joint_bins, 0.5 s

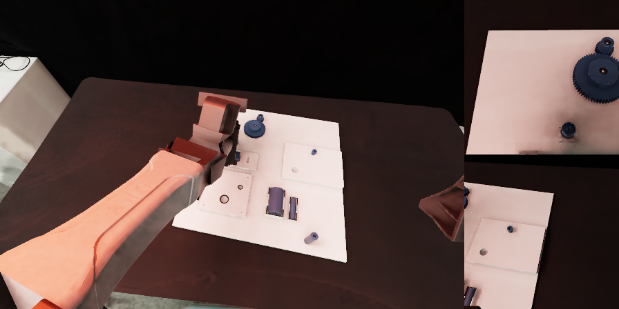R joints -1 71 71 -41 -1 1, 331 -252 221, 75 1 -66, -1 -100 -2, 27. L joints -22 126 95 -12 -9 -7, 529 58 45, 72 -13 -68, -19 -98 -1, 6. Camera 225 38 528, 53 0 -85, 1 -100 1

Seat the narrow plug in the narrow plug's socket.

128 128 128 128 128 128 91 128 132 128 128 129 127 0
